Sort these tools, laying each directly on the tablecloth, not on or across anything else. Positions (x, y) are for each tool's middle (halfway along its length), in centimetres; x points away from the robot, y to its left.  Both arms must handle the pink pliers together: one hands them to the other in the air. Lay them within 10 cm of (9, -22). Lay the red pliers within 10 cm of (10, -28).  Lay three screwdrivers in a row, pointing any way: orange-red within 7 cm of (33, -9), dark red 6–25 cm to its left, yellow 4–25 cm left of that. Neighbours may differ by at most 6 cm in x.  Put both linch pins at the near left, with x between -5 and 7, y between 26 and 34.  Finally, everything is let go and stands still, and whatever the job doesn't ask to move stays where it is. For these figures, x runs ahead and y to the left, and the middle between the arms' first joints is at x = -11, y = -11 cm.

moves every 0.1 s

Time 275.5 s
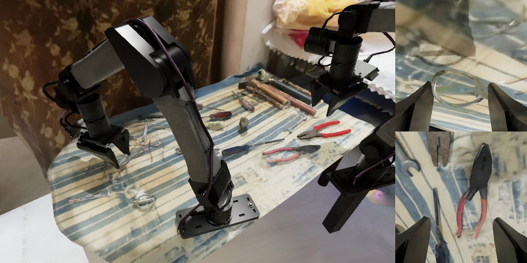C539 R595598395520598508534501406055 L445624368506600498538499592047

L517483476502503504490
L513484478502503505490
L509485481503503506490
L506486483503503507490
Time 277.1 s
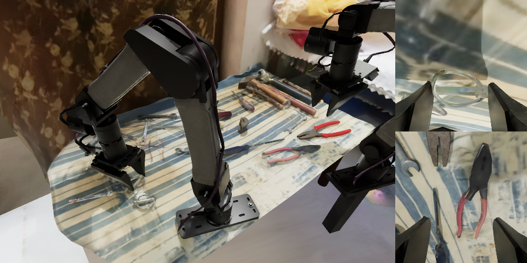C539 R595598395520598508534501406055 L456631354505600500543498590047

L492503503501499504490
L493501502501499503490
L493498502501499503490
L493497502501499503490
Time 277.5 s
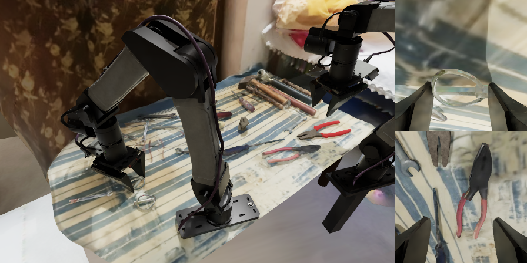C539 R595598395520598508534501406055 L456632354505600500543498590047

L493497502501499503490
L493497502501499503519
L493497502501499503519
L493497502501499503518
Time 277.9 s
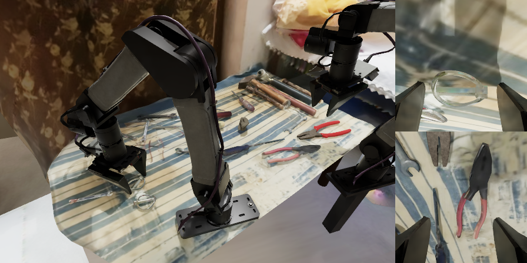C539 R595598395520598508534501406055 L456632355504600500543498590064

L495497502
L495497502
L495497501
L495497501
L495497501
L496497502
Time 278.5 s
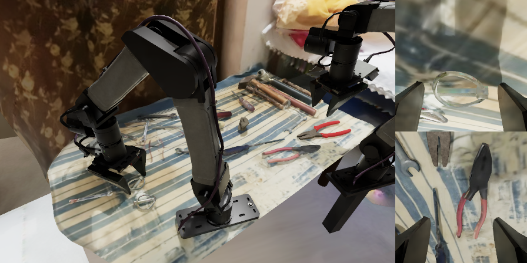C539 R595598395520598508534501406055 L455632355504600500543498590065

L496497502
L497497502
L499497501
L501498500
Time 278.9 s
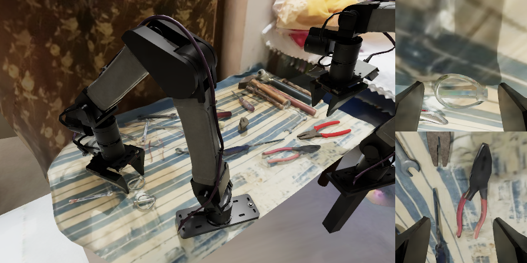C539 R595598395520598508534501406055 L454632355502600501543498590065

L501498500
L502499500
L502499500
L502499500
L502499500
L502499500
L502499499
L501499499
L501499499
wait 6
L501488500
L501476500
L500460501501501502500
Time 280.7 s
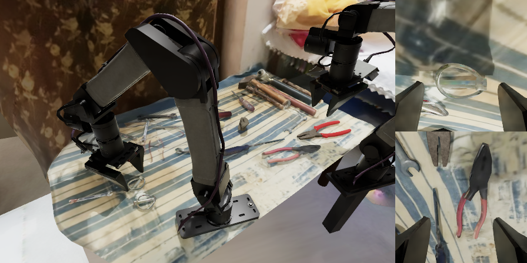C539 R595598395520598508534501406055 L454627355502600501543498590065

L501450500502502504500
L505448502503504505500
L507449504503506505500
L508457509503507505500
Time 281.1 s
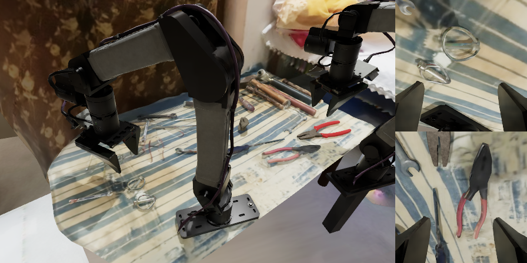C539 R595598395520598508534501406055 L452610357492600505544499590065

L509464513502507504500
L508475514502506503500
L506481513501505502500
L503490508
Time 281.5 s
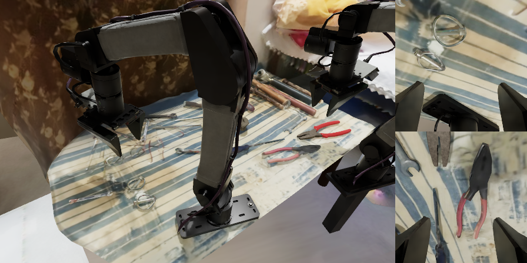C539 R595598395520598508534501406055 L455601360488599508550499586065

L501496505
L500499502
L499500502
L498500503
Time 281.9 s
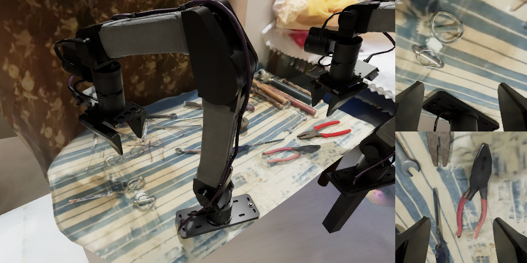C539 R595598395520598508534501406055 L455600361489599508551499586065

L498500503
L497500503
L497500502
L497500502
L497500502
L497500502
L497500502
L497500502
L498500501
L498501501
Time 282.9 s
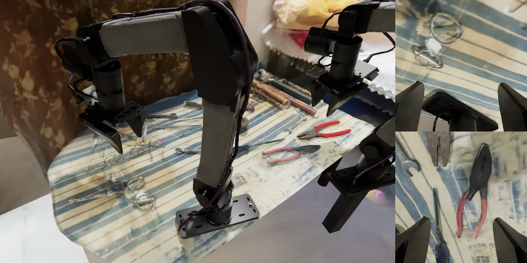C539 R595598395520598508534501406055 L455600361488599508551499586065

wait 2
R492502509500493501500
R485504519500485502500
R477506529500478502500
R472505536501474504500
